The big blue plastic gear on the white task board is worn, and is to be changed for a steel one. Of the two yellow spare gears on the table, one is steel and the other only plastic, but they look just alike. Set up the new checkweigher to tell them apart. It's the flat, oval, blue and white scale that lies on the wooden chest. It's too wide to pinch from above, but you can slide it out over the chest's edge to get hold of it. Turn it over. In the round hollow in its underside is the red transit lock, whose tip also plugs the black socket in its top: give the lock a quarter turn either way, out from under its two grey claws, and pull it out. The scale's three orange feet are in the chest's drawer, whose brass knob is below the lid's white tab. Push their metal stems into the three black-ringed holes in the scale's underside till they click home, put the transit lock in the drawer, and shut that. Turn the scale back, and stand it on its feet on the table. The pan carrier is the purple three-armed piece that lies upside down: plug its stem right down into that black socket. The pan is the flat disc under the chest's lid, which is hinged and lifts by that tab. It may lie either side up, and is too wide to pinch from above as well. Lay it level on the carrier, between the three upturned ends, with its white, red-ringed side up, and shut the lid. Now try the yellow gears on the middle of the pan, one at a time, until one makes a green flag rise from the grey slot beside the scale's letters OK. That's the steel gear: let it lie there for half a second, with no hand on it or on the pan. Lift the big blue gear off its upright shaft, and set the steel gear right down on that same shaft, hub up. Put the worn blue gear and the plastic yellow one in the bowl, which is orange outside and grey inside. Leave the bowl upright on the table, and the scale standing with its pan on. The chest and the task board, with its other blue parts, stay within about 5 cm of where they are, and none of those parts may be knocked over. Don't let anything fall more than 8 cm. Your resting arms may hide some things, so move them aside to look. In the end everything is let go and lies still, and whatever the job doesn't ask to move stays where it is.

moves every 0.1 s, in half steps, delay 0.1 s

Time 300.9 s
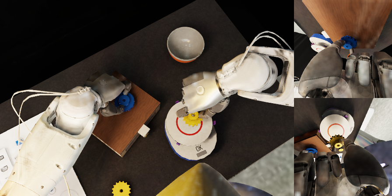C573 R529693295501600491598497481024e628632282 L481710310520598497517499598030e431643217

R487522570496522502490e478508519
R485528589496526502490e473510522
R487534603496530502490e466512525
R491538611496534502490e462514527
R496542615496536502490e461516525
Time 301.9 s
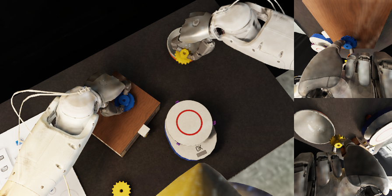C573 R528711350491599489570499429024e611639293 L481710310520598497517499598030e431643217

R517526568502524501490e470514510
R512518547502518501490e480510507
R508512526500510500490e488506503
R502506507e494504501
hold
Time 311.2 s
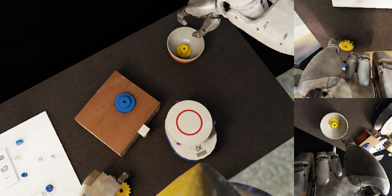C573 R532701364488599493557501418035e609636295 L476733246513599497526500597073e418646169

L506502499500500500460e498494513
L503500500500500500460e497492510
L502500501502500501460
L502500501500500500460
hold
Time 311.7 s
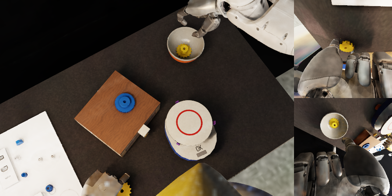C573 R532701364488599493557501418035e609636295 L477734246513599497526499597053e418646171

L500486500
L500470500
L497452500
L496440502
L496432505
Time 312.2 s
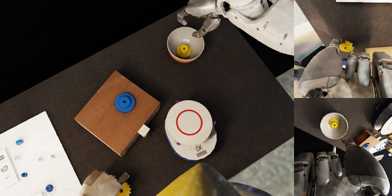C573 R532701364488599493557501418035e609636295 L477727246513599497526500597053e417643168

L498426503
L497458500
L497492500
hold
hold
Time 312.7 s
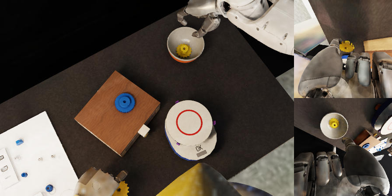C573 R532701364488599493557501418035e609636295 L476716247513599497526500597053e417639165

hold
Le500500503
L502502501495498496490e501504506
L502506504490496493490e500508510
L504510505487494488490e499510514
L507508508485490484490e501512518
L510508510480488480490e502514521
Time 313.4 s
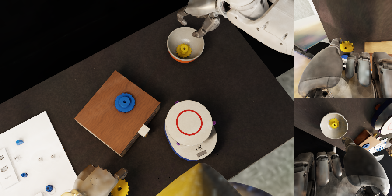C573 R532701364488599493557501418035e609636295 L477717248521597490522506597053e417640167

L512506514478488476490e502518527
L518500519476488472490e504522528
L522494524475486466490e505524529
L524488531476482462490e505526529
L527480538476482459490e507528530
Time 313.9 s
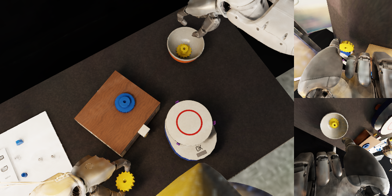C573 R532701364488599493557501418035e609636295 L481717253548584474512522597053e418646174

L527470543477482455490e510528533
L528460549480482450490e511530531
L525452557481480448490e514532531
L520446560483480447490e515532529
L510440563487480445490e518532529
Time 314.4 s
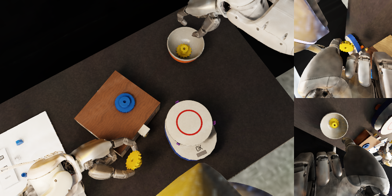C573 R532701364488599493557501418035e609636295 L487707267584547473509537592053e421654183

L501436566489480444490e519530527
L492436567491480443490e519530527
L481438566492480444490e522530524
L471440561495480446490e520528520
L466446555497480450490e520524517
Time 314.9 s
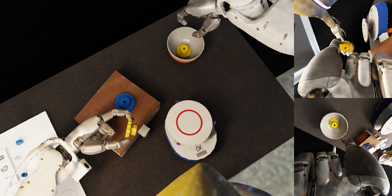C573 R532701364488599493557501418035e609636295 L485690285599494490512540591053e426662190

L463454549498480456490e519522514
L461462541500482460490e518520513
L461468531501486466490e516516512
L466476525501488473490e511512508
L474484518500492480490e508510506
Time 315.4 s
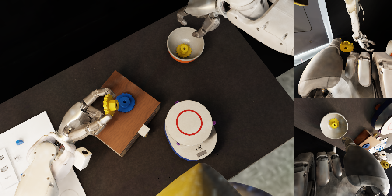C573 R532701364488599493557501418035e609636295 L474680296591458506511537592053e431667193

L486492509500496490490e505506504
L496496502e502502501
hold
hold
hold
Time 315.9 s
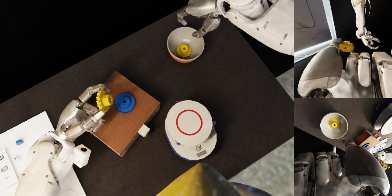C573 R532701364488599493557501418035e610636294 L472678298587452509511536593053e432668194

hold
R490478493501494508500e508498496
R467422475506482532500e534492485
R452358454513470555500e556486472
R459322439523462562500e566482462
R478332436525466554500e559484462
R493388452517478533500e538490473
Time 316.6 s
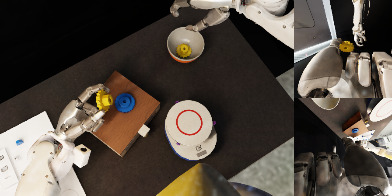C573 R522670352452588497568535436035e619633289 L472678298587452509511536593053e432668194

R500458483508492513500e516496489
R500492497
hold
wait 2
R492504497502498501500e499502502
R472516487506496505500e494508505
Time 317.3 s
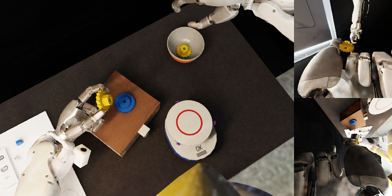C573 R521660348443582498568546443035e623633286 L472678298587452509511536593053e432668194

R447534470508492509500e486520509
R428546453509488514500e479530512
R415550433510486523500e476538512
R410548414508484529500e473546509
R413538399503486535500e472552507
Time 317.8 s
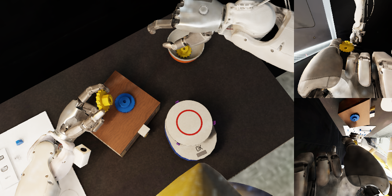C573 R504670336431573499565561454035e619640288 L472678298587452509511536593053e432668194

R422526391498486539500e474554501
R436514392495488539500e477556497
R452502398493492540500e482552491
R470494414489494534500e486544489
R483492437489496527500e490534490
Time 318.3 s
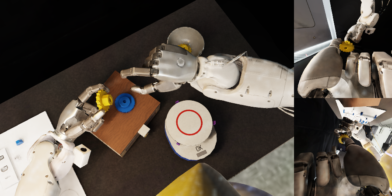C573 R487673309410543489543579457035e613653288 L472678298587452509511536593053e432668194

R491494463495498516500e495520494
R496498485498498506500e497508498
hold
hold
hold
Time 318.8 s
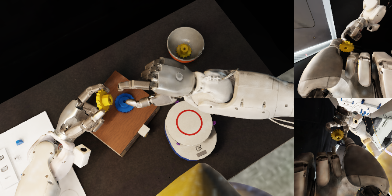C573 R485672302407533486536582454035e611657287 L472678298587452509511536593053e432668194

hold
R491504498500500500508
R485506496502502501508
R484508495502500501505
R485508496
R492504497e496522489
R493502500e497524488
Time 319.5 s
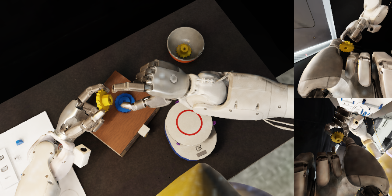C573 R482673301406532486535582455043e609660287 L472678298587452509511536593053e432668194

R490506497
R488506496499502502500
R490506497
R491504498
R493502500
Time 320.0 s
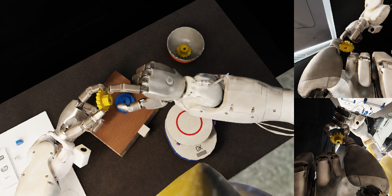C573 R479675300406531487534582454043e607664286 L472678298587452509511536593053e432668194

R496502499e497518490
R494502498e497520488
R495504496
R494504498
R493504500
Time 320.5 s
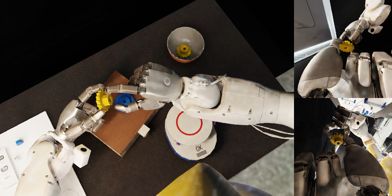C573 R478675300406531487534582454043e606667285 L472678298587452509511536593053e432668194

R494504498
R494502498
R491502498e494518491
R491502498e493520490
R495506496
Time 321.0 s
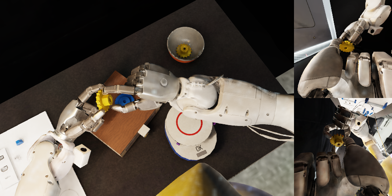C573 R476675300406531487534582454043e604669284 L472678298587452509511536593053e432668194

R497502498501498498460
R498498496501498498460
R500500497500500500479
R500502497500500500479
R501500498500500500479
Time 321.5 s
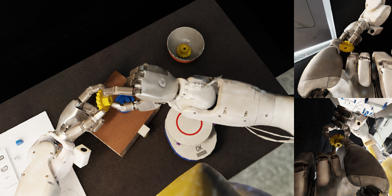C573 R475675299406531487534582454023e604670283 L472678298587452509511536593053e432668194

hold
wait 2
L499500502500500500522
L499500502500500500522
L499500502500500500519
hold
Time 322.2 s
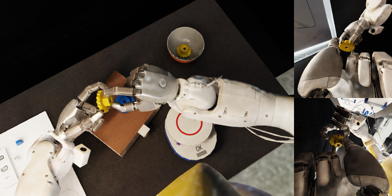C573 R475675299406532487534582454023e604670283 L472678298587452509511536593069e432668194

hold
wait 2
L492508497
L481514496
L475514496
L477514497e512518497
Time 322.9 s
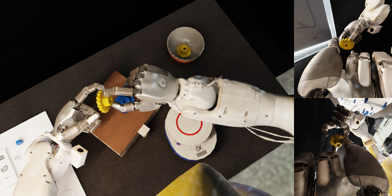C573 R475675299406532487534582454023e604670283 L469680298587452509511536593070e432668195

L484510498e515520496
L486512495501502506474
Re499512492 L482514494503506512474
Re500514490 L484510495503506510492
R510506497502498491490 L496506495501506508500e506508499
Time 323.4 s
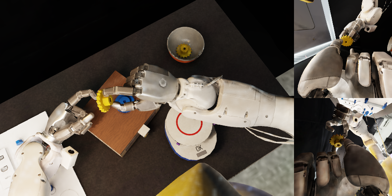C573 R475675299406532487534582454023e604670283 L464683296590457506511535593044e434670195

R521508496504498485490 L502504494500506513500e505508496
R526510499504498485490 L502506494502506514500
R526510499502496484490 L500504493503506512500
R517504500502498491490 L501502496501504508500
R517504500503498490490 L501502496500504510500
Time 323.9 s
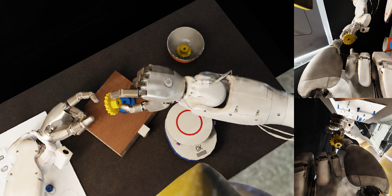C573 R481678298411543485545578457023e610666283 L464684295594466500513535593044e434670196

R522508497504498485490 L505502494502508514500
R527510498502498484490 L506502492504508515500e502502501
R527510498502496484490 L505502494504506515500e501504498
R516504499502498491490 L504504495501504508500
R516504499502498491490 L504502495503504510500
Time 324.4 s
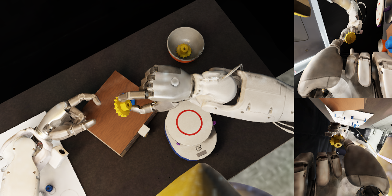C573 R486680298418555484556573460023e615661283 L465684293597478494514535593044e433669196

R523508500502498484490 L505502494504506515500
R526508499503498482490 L505500494504508515500
R527508498502498484490 L505502494504508515500
R516506499502498491490 L502502497503504510500
R516506499502498491490 L502502494503504510500
